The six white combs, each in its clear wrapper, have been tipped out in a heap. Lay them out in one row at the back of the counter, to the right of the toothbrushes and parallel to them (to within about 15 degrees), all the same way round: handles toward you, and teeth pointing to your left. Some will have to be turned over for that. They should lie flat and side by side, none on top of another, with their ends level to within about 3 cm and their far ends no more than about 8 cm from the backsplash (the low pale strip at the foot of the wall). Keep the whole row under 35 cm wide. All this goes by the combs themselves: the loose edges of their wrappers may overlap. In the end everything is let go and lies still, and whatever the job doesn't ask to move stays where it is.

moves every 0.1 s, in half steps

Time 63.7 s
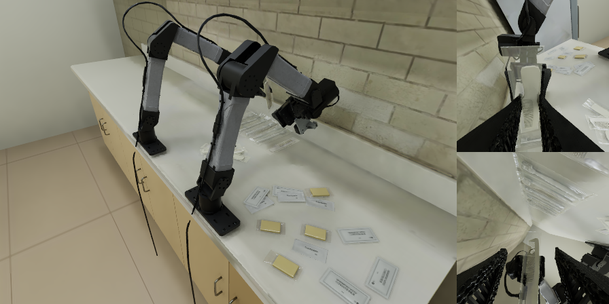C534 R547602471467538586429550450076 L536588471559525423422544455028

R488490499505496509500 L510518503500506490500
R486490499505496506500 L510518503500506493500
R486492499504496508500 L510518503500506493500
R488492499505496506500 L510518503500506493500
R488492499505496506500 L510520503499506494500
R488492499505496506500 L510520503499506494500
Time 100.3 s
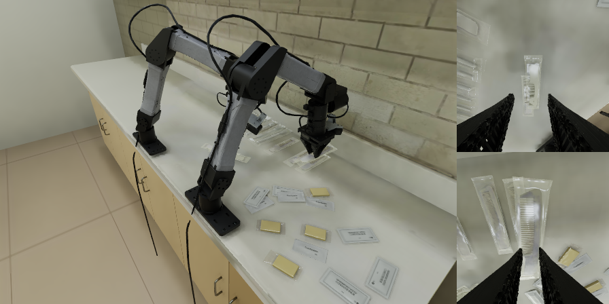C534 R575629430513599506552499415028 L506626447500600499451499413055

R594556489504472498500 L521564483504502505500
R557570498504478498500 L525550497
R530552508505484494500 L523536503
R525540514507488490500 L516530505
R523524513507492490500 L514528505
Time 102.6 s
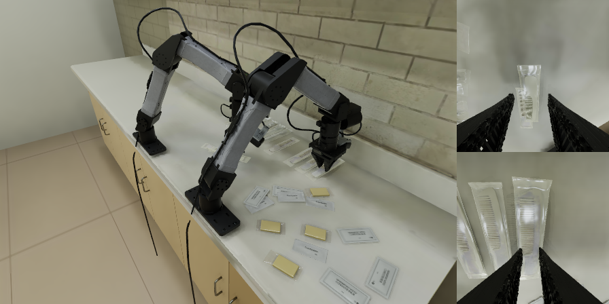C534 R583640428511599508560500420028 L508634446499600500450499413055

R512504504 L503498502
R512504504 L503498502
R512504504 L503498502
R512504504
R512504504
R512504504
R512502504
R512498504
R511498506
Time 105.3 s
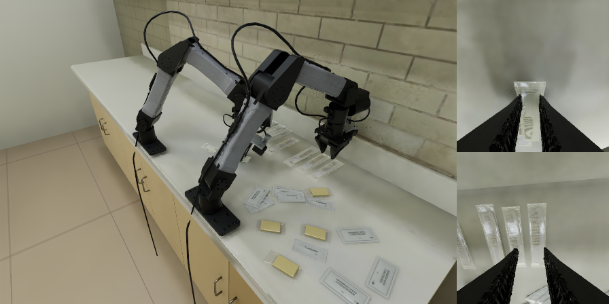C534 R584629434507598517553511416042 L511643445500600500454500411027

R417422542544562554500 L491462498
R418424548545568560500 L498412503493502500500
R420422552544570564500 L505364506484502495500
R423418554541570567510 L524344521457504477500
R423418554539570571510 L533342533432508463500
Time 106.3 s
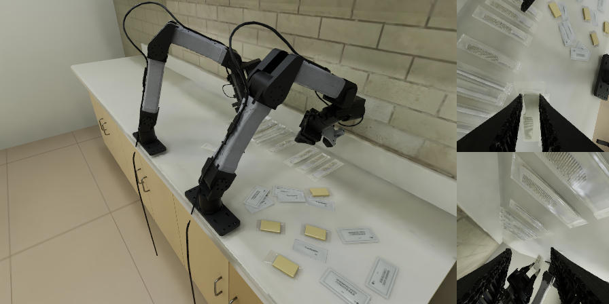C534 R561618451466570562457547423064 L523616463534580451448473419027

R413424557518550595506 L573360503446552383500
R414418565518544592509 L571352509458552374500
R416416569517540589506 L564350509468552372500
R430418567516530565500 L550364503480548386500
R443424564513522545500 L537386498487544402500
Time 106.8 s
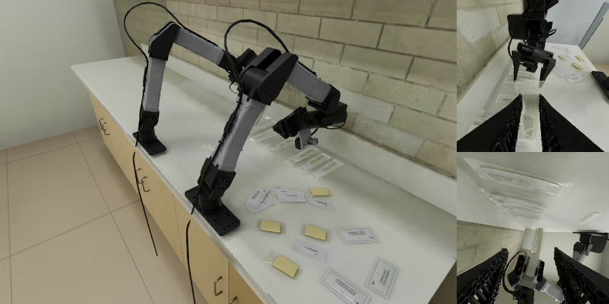C534 R546613463453547575423520439074 L537597471560538430425498434027

R467432546512514524500 L517426488493536434500
R485442526509510515500 L505452484496528456500
R494454511508508509500 L496464482496522472500
R493462502507506508500 L495468484497518478500
R490462500506504505500 L494474485497516480500
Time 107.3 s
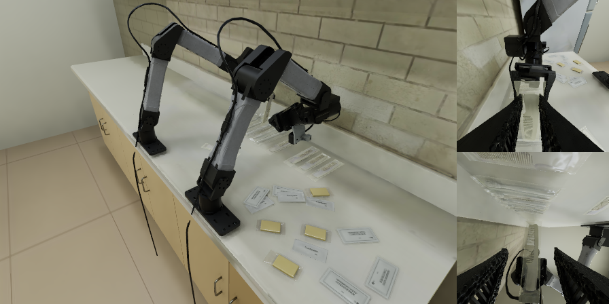C534 R544610467453543578420516443074 L539593471560526424420510440027

R491460498506502505500 L495476486498514483500
R490460497506502505500 L495478486498512486500
R490460497506502505500 L494480488498512486500
R490460497508502503500 L494480488498512486500
R490460497506502505500 L494482488498512486500
R490460497506502505500 L494482488498512486500
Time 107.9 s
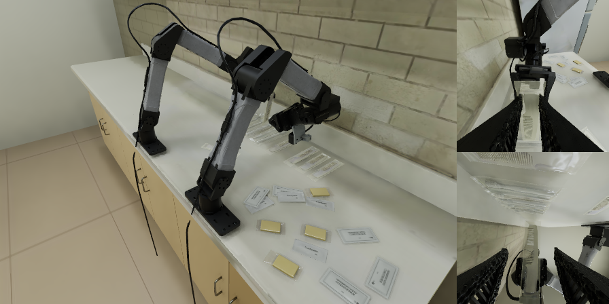C534 R544610468454543578419516443074 L539592471560525424420511441027

R488460499506502505500 L494482488497512488500
R488460499506502505500 L494482488497512488500
R488460499508502503500 L493482487497512488500
R490460497508502503500 L493482487497512488500
R490460497508502503500 L493484487497512488500
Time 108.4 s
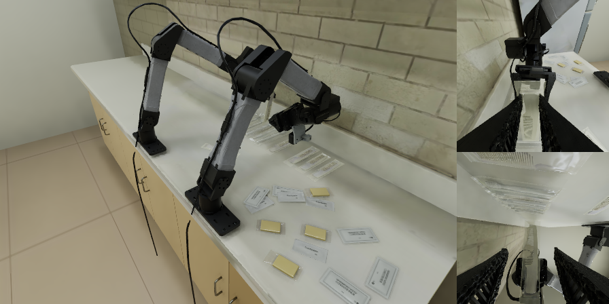C534 R544610468454543578419516443074 L539592471560525424420512441027

R488460496506502505500 L493484487499512489500
R488460496506502505500 L493484487497512490500
R488460496506502505500 L493484487497512490500
R488460496506502505500 L493484487497512490500
R487460497506500505500 L493484487497512490500
R487460497506500505500 L493484487497512490500
R487464497505500504500 L493484487497512490500
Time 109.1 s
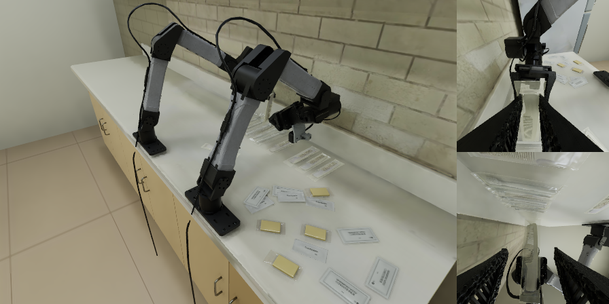C534 R544609468454542578419517443074 L539591470560524424420513442027

R490470497 L494486488497512490500
R490472497 L495488491498508493500
R491472495 L499490494499506494500
R491472495 L501490496
R491472495 L501492496
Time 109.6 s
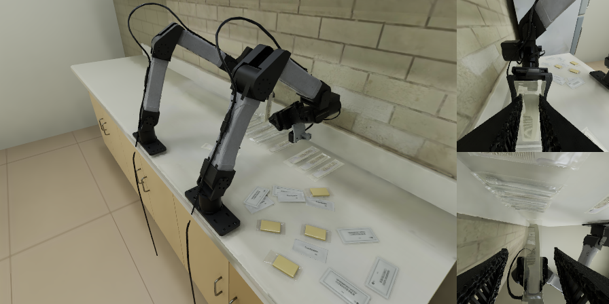C534 R544609468454541578419517443074 L538591469557522421418514444027

R490472497 L501492498
R490472497 L501492498
R491474495 L501492498
R492480497 L501492498
R492482497 L502492497
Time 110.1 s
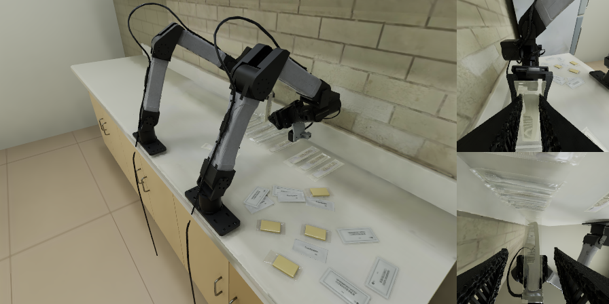C534 R544607468454541579419517443074 L538591469557522421418515445027

R494482498 L501494498
R494482498 L503494500
R479480514504500505500 L503494500
R465476529504500505500 L503494500
R461474538505500504500 L503494500
R461472543506498502500 L503494500
R475474539507500500500 L503494500
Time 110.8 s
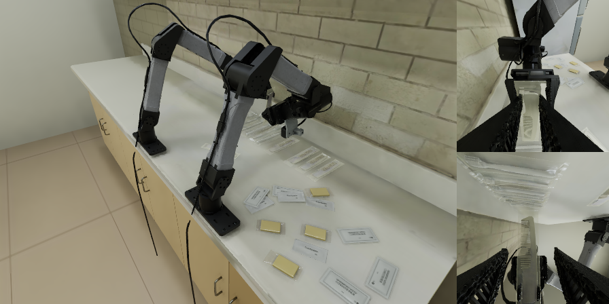C534 R537605472452540578420515442074 L538590469557522421418515445027

R486480532 L503494500
R493484520 L503496500
R496484512 L503496500
R498486506
R498488503
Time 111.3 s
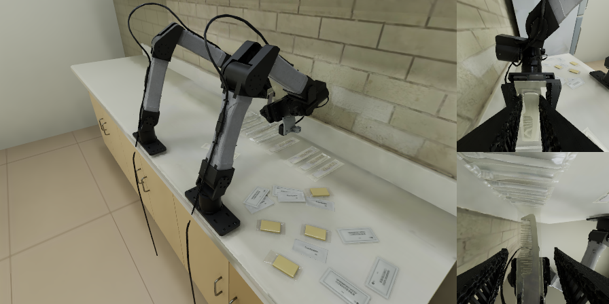C534 R537604475452539579419514443074 L538590469557522421418515445027

R496488502
R496488502
R496488502
R496488502
R496488502
R496488502
R496488502
R496488502
R496490502
R496492502
R496496502
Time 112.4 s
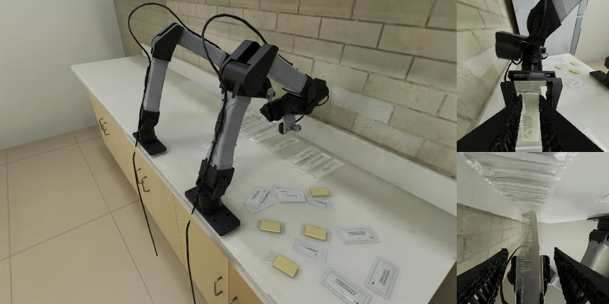C534 R537603475453538579419516444074 L538590469557521421418516445027

hold
hold
hold
R497500500500500500460
R497500500500500500460
R499500502500500500466
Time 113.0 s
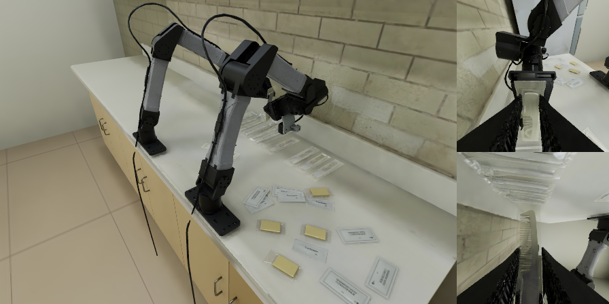C534 R536603475453538579419516444035 L538590469557521421418516445027

R502500501500500500487
R500500500500500500493
R498500499499500502495
R498500499499500502495
R498500499499500502495
R498500499499500502505 L500500500500498500529
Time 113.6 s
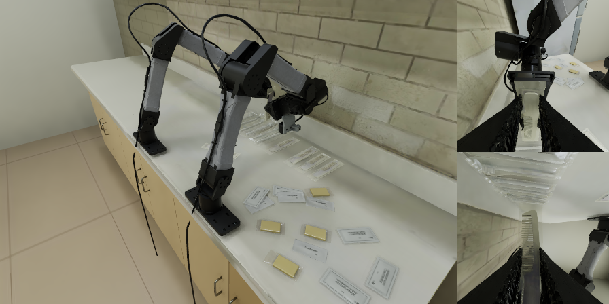C534 R536603476453538580419516444027 L538590469557521420418515445032

L500500500500498500529
L502500501500498500518
hold
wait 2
R516506479501500496500
R532514459502500491500
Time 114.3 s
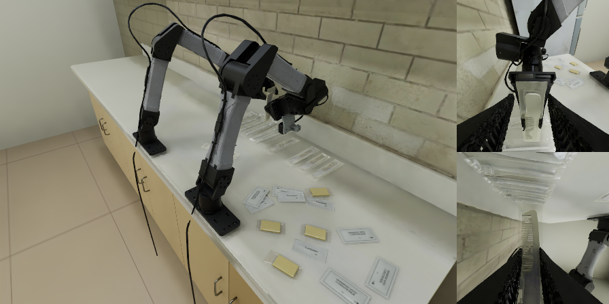C534 R536603475453538579419516444027 L538589469557521420418516445055

R556522440503496460500
R580530425507492429500 L499504502
R590538426505486405500 L483500519
R591544424501482390500 L469496537
R594544421495476382500 L432518533506492522500
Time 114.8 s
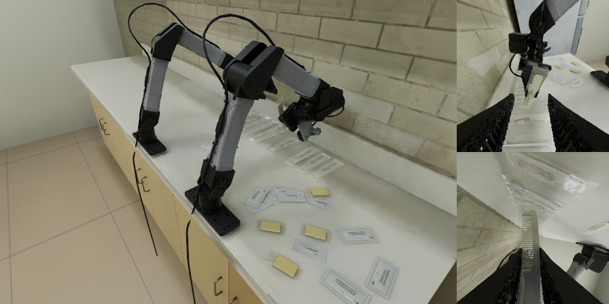C534 R550607462467550580434548443027 L537590473558522422419515443055

R596542418490474379500 L399536520512486540500
R599548415480470379500 L375558482520480556500
R601556411473468381500 L365578456527474566500
R608556412466464380500 L365598449533470571500
R614552408462462379500 L370610445537466574500
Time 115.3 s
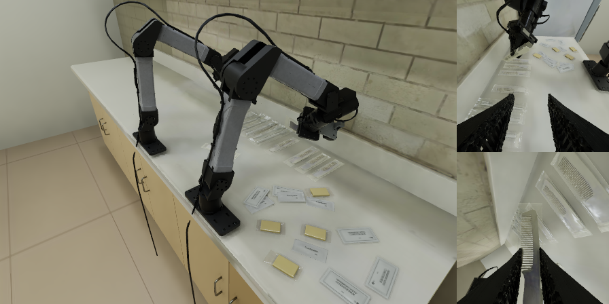C534 R564614447493569572484571431027 L517601469558549435425499433055

R618548406454460383500 L373616452542460570500
R622544404448458384500 L372616462547456567500
R626540402440456388500 L381618474548454555500
R628540399433456393500 L393622485549454548500
R628556399427458401500 L424612504539462535500
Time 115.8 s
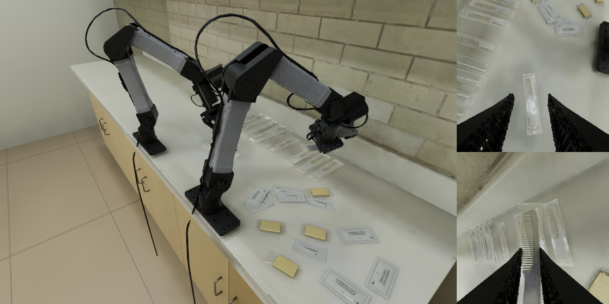C534 R580622432521581554539544419027 L494623457542582461441492420055

R627574401424460409500 L459592517531470519500
R601596421439472432500 L490560525520478503500
R578610441453482453500 L503544520514486498500
R556594460469492468500 L503528512510494497500
R549566469478496476500 L502516507507496498500
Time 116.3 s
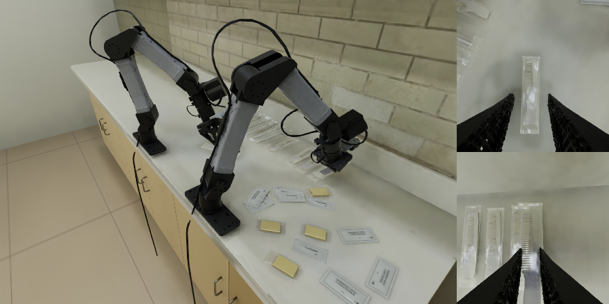C534 R589636424536585539560511421027 L491633459541587473450497414055

R547534475486500479500 L496508505
R544520479489502481500 L493510502
R536520477488504486500 L490510503
R530524475487504490500 L490512503
R527526475486504492500 L489512501
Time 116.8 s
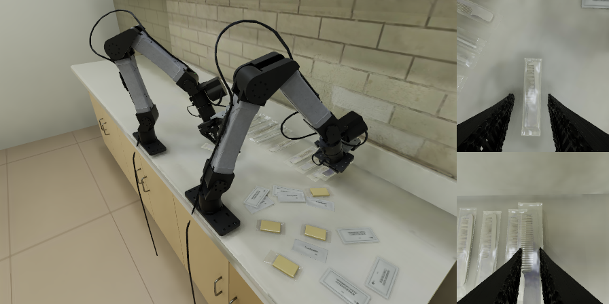C534 R591637424540582540562507422027 L492633460543586473451498413055

R525528474486504492500 L489512501
R525526474488504493500 L488512503
R524526476488504493500 L488512503
R526526477488504493500 L488512503
R525526474488506493500 L488512503
R525528474488506493500 L488512503
R525526474488506493500 L489510501
R525526474488506493500 L494504501
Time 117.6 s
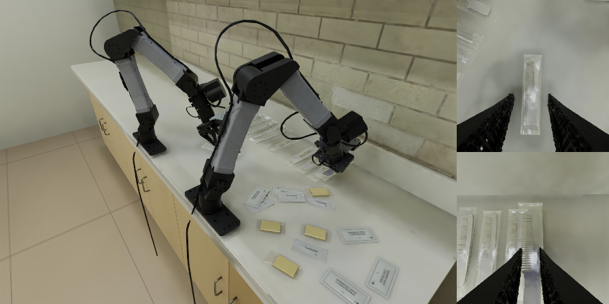C534 R591637424540582540563507422027 L491635460541587475451498413055

R525528474488506493500
R524526476488504493500
R526526477488504493500
R525526474488506493500
R525528474488506493500
R525528474488506493500
R524526476488506493500
R524528476488504493500
R524526476488504493500
R524526476488506493500
R527526475488506493500
R525526474488506493500
R526526477488506493500 L498508499498504499500
R526526477488504493500 L495518496497504498500
R526526477488504493500 L495530496496504499500
